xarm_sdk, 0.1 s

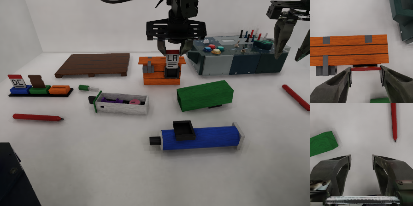R 291 -276 162, 9 2 -100, -21 -98 -4, 39. L 416 -23 121, 53 1 -85, 0 -100 -1, 39. Camera -111 29 324, 80 1 -60, 0 -100 -1
right.set_servo_cartesian([290.8, -275.9, 161.7, -177.9, -4.6, -12.5])
right.set_gripper_position(484)
left.set_servo_cartesian([416.0, -23.3, 121.1, -179.4, -31.7, -0.1])
left.set_gripper_position(485)

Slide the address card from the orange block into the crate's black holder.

right.set_servo_cartesian([290.7, -275.9, 161.7, -178.0, -4.6, -12.4])
right.set_gripper_position(475)
left.set_servo_cartesian([416.2, -23.3, 114.7, -179.4, -31.6, 0.0])
left.set_gripper_position(345)
